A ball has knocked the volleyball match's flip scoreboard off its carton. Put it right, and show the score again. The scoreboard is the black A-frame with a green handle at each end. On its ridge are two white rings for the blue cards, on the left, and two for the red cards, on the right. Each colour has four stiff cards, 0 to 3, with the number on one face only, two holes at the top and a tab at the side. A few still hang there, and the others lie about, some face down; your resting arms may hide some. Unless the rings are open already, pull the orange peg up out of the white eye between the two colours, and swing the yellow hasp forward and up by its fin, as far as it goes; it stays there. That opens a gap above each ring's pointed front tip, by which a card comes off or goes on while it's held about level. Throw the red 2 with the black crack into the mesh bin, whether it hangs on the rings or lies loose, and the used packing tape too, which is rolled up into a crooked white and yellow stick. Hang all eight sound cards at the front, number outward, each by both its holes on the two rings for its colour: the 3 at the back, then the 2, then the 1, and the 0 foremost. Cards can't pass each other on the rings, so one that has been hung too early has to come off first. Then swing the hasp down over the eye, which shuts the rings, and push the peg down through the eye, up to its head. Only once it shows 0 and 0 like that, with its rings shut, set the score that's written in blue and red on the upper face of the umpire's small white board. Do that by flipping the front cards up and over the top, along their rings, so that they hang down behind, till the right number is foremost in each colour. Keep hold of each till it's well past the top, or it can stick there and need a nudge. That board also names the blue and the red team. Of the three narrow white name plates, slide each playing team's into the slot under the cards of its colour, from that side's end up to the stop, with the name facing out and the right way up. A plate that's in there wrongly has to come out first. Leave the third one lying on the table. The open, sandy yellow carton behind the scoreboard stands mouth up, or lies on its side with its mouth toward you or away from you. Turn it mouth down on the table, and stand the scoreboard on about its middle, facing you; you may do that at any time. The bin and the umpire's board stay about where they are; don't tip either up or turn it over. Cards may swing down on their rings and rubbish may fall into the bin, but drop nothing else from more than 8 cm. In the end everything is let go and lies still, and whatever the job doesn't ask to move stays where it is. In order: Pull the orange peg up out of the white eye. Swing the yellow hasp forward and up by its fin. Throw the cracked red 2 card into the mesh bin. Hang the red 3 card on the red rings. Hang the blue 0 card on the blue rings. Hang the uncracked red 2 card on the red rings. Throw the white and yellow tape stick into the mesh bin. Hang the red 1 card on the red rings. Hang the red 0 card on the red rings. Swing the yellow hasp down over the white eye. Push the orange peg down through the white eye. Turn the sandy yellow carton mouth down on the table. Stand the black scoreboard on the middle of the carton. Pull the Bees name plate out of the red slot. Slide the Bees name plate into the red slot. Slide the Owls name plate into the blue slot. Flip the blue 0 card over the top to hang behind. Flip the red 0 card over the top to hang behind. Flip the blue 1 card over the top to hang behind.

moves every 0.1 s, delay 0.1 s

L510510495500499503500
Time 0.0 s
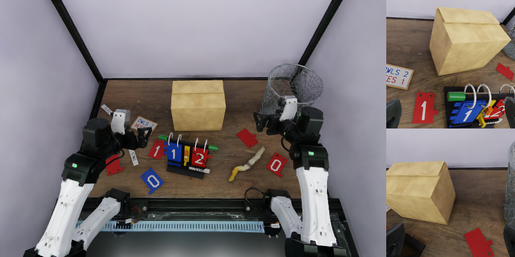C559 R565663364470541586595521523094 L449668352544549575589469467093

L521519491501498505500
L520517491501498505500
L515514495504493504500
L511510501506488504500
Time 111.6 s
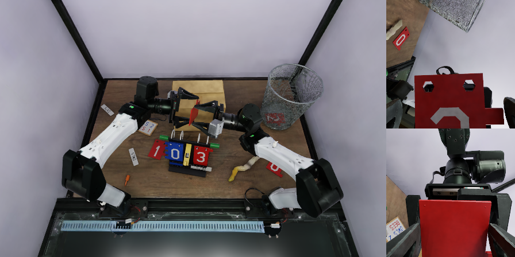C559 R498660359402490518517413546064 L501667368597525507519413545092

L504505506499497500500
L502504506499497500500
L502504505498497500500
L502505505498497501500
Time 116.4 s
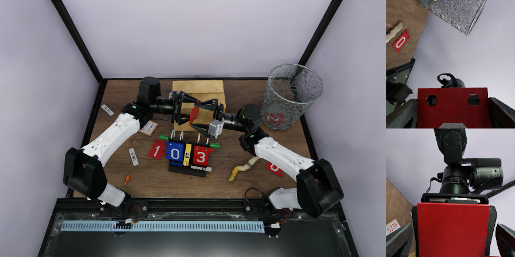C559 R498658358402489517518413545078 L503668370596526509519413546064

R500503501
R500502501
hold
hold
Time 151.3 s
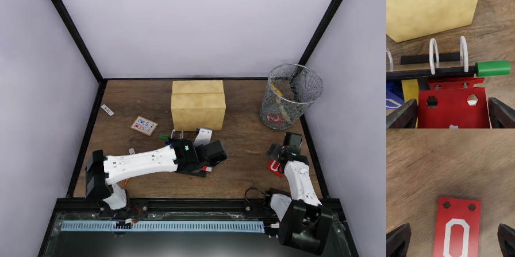C559 R599729348529585543582501442082 L505694342515577562597501475063

R501515495495506500500 L500503507
R501514494495506500500 L499502505
R501515494495506500500 L499500503
R500512494496505500500
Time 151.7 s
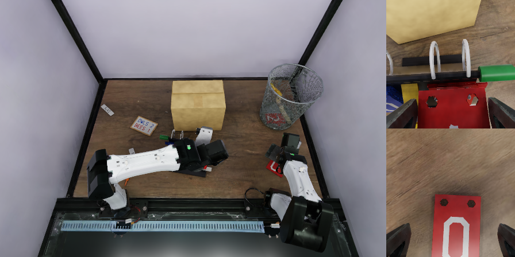C559 R599731347530586541580501440082 L505695344513576563597503476063

R501510495496504500500
R501507496497503499500
R501506497497503499500
R501507497496503499500
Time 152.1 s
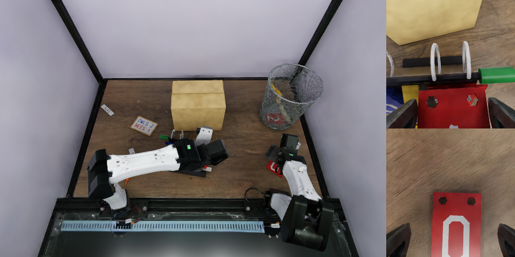C559 R599733347530586540579501439082 L505695344513576564597503477063

R501506497496503499500
R501505497497502500500
R502502498
hold
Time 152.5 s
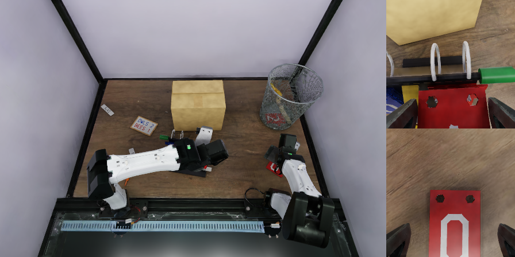C559 R599734346531587537578499437082 L505695344513576564597503477063

hold
L500502499499500499490
L499505499
L499507499500500498490
L498510498
L497510497
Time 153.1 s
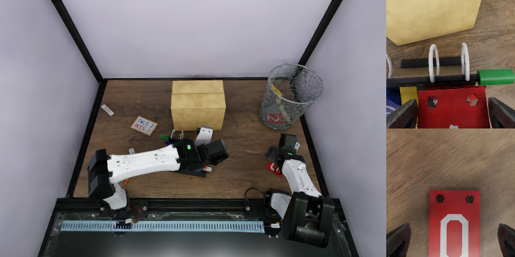C559 R599734346532587537578499437082 L506696345513576564597502477063

L498505497
L499502497
L498502497
L497504497
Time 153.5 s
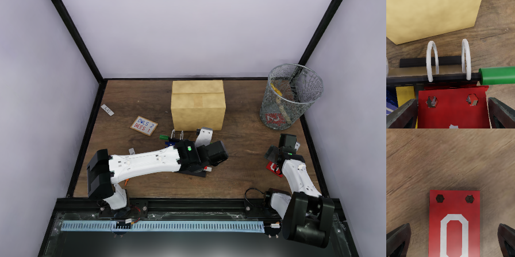C559 R599734346532587537578499437082 L506697345514576564597502477063

L496505497
L497507497
L497508497
L497508497
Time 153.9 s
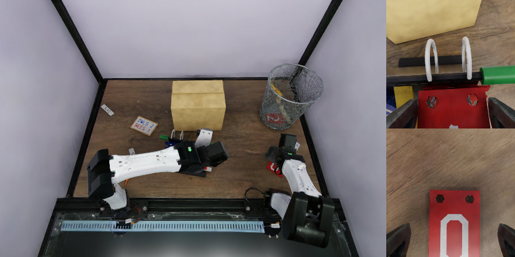C559 R599734346532587537578499437082 L506699345514576564597502477063

L498508498
L498505498
L498503498
L498503497
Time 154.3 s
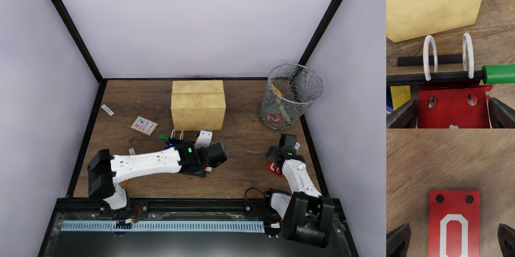C559 R599734346532587537578499437082 L506700345514576564597502477063

L498502498
L498502498
L498501498
L498499498
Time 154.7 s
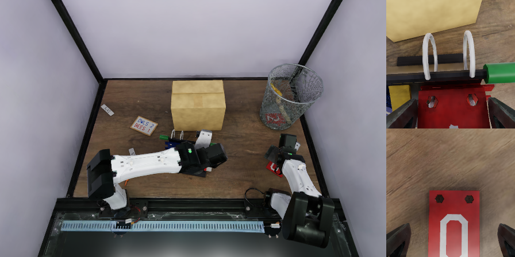C559 R599734346532587537578499437082 L505701345514576564597502477063

L499498498
L500498498
hold
hold
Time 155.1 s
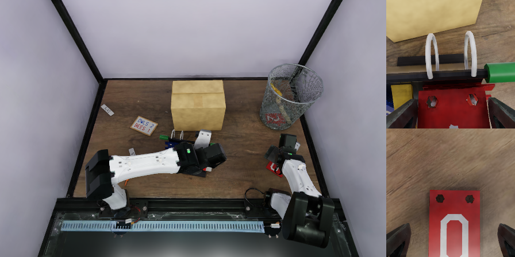C559 R599734346531587537578499437082 L505701345514575564597501477063

hold
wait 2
L500501499499501499515
L500501499499500499515
L500501499499501500514
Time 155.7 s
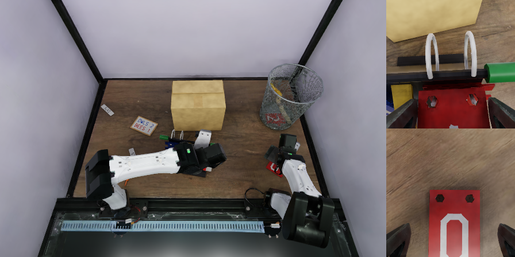C559 R599734346531587537578499437082 L505701344515575564597501477075

hold
hold
hold
hold
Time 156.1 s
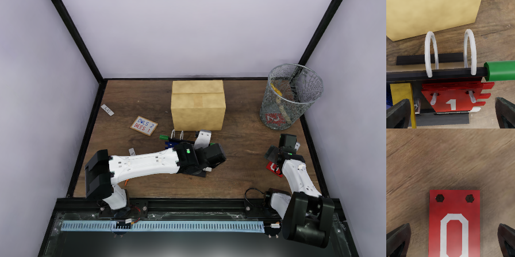C559 R599734346531587537578499437082 L505701344515576563597501477076

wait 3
R500505500
R501510500500500499500
R501510500
R501512501
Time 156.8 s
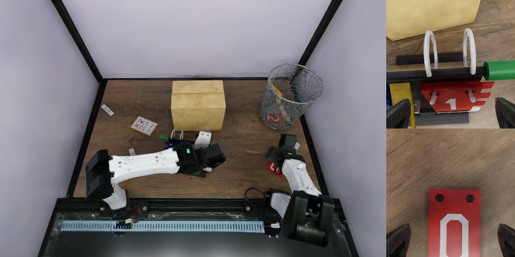C559 R599735346531588536578498437082 L505701344515576563597501476076

R501511501
R502512502503500498500
R501510501503500498500
R502509502503500498500
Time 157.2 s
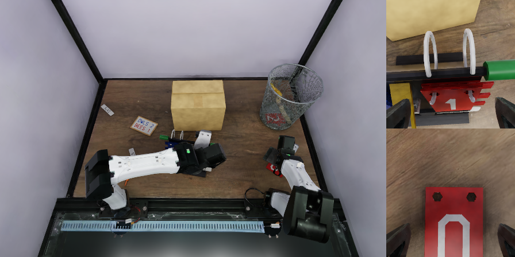C559 R598739345531588536578498437082 L505701344515576563597501476076

R502508503502500498500
R502509503
R502508502
R502504501
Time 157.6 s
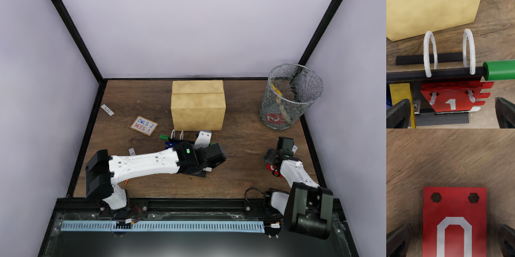C559 R599741346531588536578498437082 L505701344515576563597501476076

R501502501
hold
hold
R501502499
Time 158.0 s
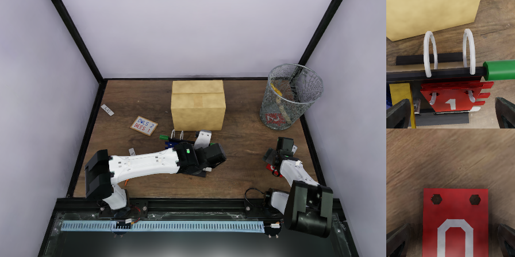C559 R599742346531588537578499437082 L505701344515576563597501476076

hold
hold
hold
hold
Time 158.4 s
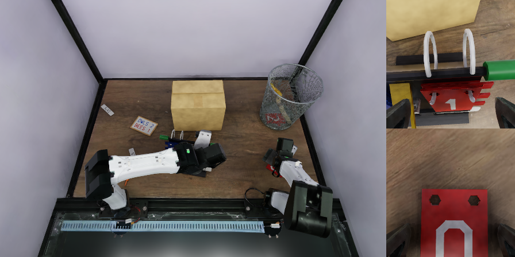C559 R599742346532587538577498437082 L505701344515576563597501476076

R500501499
R500503499
R500503499500500500460
R500503499500500500460
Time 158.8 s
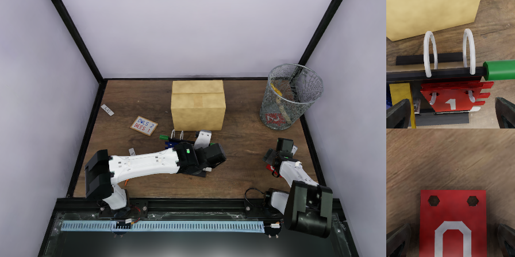C559 R600742346533586538577498437075 L505701344515576563597501476076

R499503499499500501460
R499503498499500501460
R499502498499500501460
R498503498499500501460
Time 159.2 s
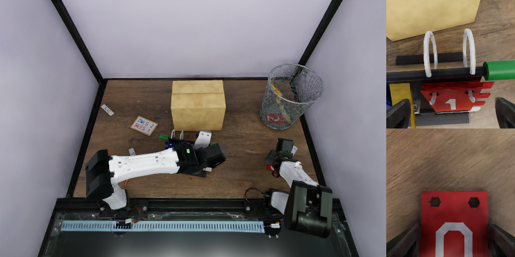C559 R600742346534586538577498436064 L505701344515576563597501476076

R498494498
R498485498
R499476498
R499468501
R500472506
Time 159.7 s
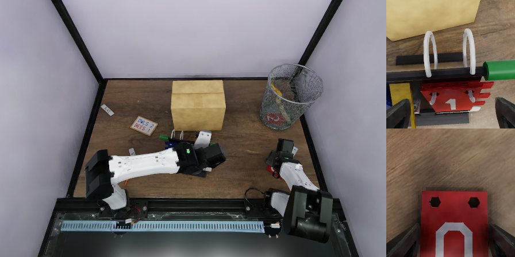C559 R599740345533587537577497437064 L505701344515576563597501476076

R500481505
R500490502
R500491503
R501490506
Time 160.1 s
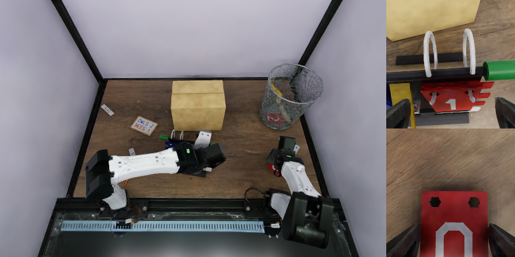C559 R599737344533587536577497437064 L505701344515576563597501476076

R501489508
R501489508
R500492506
R500497503
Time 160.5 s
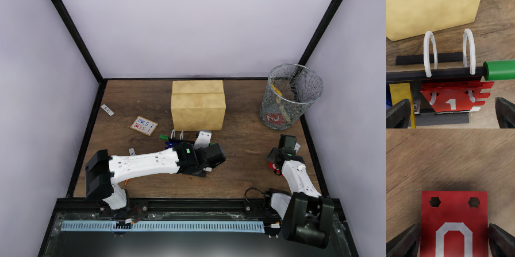C559 R599735346533587537577497437064 L505701344515576563597501476076

hold
hold
R486493497499497501490 L495494492
R474486493498494502490 L490487484500501499500
R463480490498492502490 L480482479500503499500
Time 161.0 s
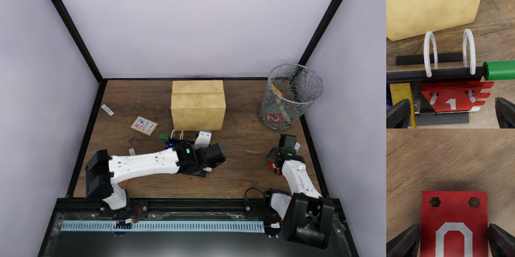C559 R596733346531587538580498440064 L505700344516576563597500476076

R462480485496494502490 L472481477500505500500
R464484479493496501490 L467483477500506501500
R479493480492500500490 L476492484500505503500
R481492479493501499490 L473495489500508504500
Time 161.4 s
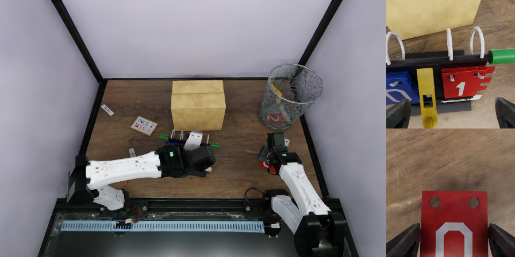C559 R583725345523588542587501451064 L497693339522574564596495473076

R480490479494501499490 L469497494501511505500
R472484480495498498490 L461495495501513505500
R480487485497500498490 L471491497501511502500
R483488483496502498490 L473490502501512502500
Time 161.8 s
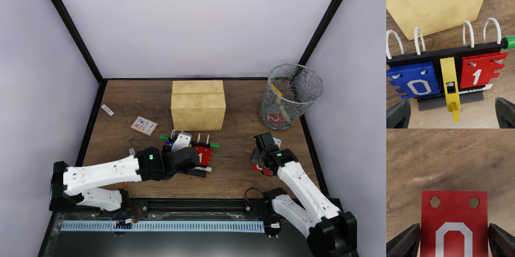C559 R573721341518590540591501458064 L487689337527572563594495465076

R482490482495502497490 L472496504500514504500
R474486481496500497490 L465498507500516505500
R481489486497501497490 L476496504500515503500
R484490486498503496490 L478493502501517502500
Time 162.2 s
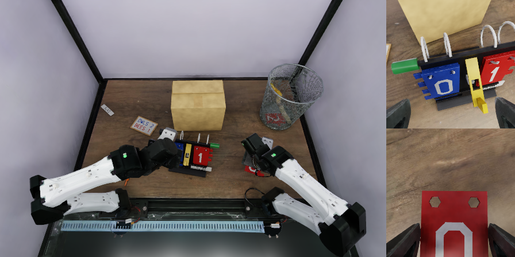C559 R562715337513591540593502464064 L475685340532571563591495459076

R484490485498503495490 L479496502502519503500
R475484484499500495490 L472497505502520503500
R483488489500501495490 L481496503502517502500
R485489490500503495490 L485494500502520501500
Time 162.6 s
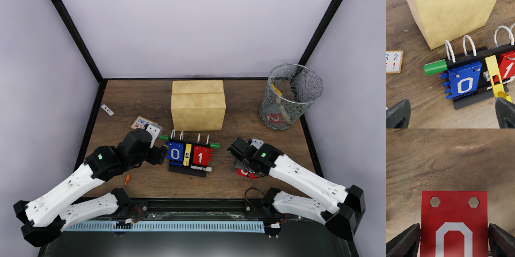C559 R552711333512592538595501470064 L463682343538568563588496452076

R484489489501502494490 L486496499502522502500
R475485487501500494490 L477496502502522502500
R482489491502500495490 L485497499501520501500
R483490494502502495490 L494495494502522500500
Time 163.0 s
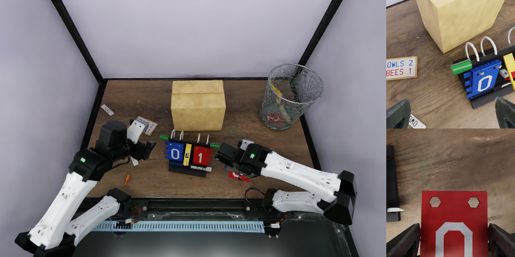C559 R540706329510592538597500475064 L449679347540566564585500447076

R482490496503502495490 L500492493503524498500
R472486496504499494490 L494488496504521497500
R479490497504499495490 L497487498503517497500
R480491502505500495490 L509488496502517497500
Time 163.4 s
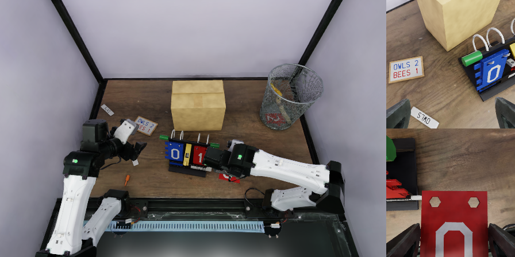C559 R530702327508592539597501478064 L443678347546564562579502439076

R480491507505501494490 L517492495501516497500
R471488510506500494490 L515493496500511497500
R478492508505499494490 L511493498500508497500
R480494512506499494490 L510493499499506496500
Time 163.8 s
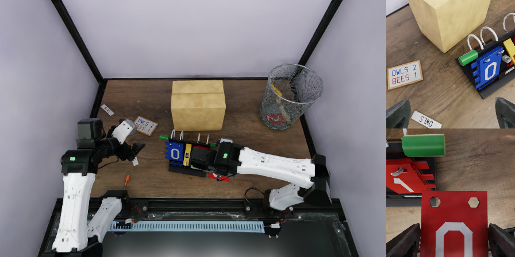C559 R519699328508591541598501479064 L445678346551563558573503432076

R483494515506500494490 L509494499499505497500
R479493518506499495490 L506497499499504498500
R481495517506499494490 L503498499
R491498513505499494490
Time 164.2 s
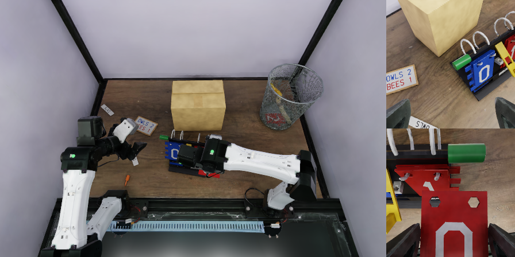C559 R513697331508590542598501479064 L447676346555562555570501429076

R494498513505498494490
R497499513505498494490
R496499513505498494490
R497500512504499493490
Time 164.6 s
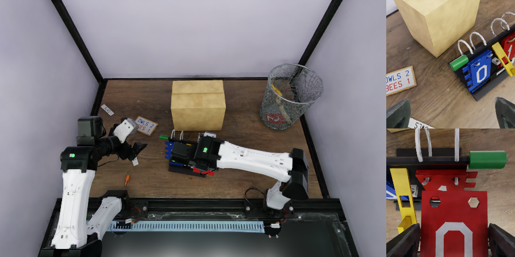C559 R507695333507589544598502480064 L448676346556562554569500428076

R498501512504499493490
R500501512504499493490
R501501513504499493490
R501500513504499494490
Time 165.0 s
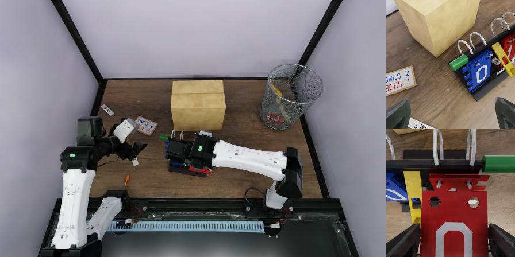C559 R505695334507589545598502481064 L448676346556562554569500428076

R503500512504500494490
R506502510503500493490
R508502509503500493490
R508503508503500493490
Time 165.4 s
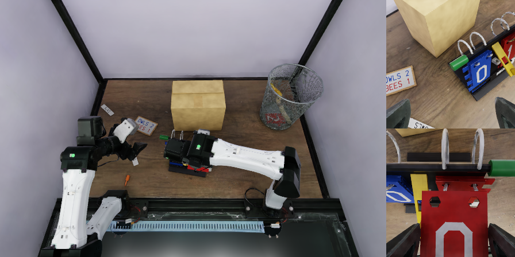C559 R503694336506589546598503482064 L448676346556562554569500428076

R509503508503500493490
R508503508503500493490
R507503507503500494490
R505502504502500496490
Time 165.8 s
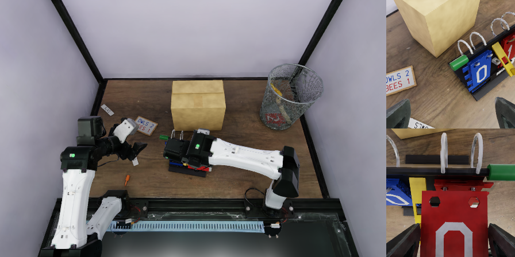C559 R504695337510588547598499482064 L448676346556562554569500428076

R503500502
R502500500
hold
hold
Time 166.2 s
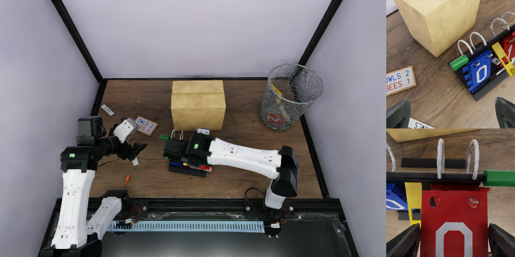C559 R505695338511587549598498482064 L448676346556562554569500428076

hold
R501503500
R502505501501501501490
R502508502
R503509502502501501490
R501505502502501503490
R499501502502501504490
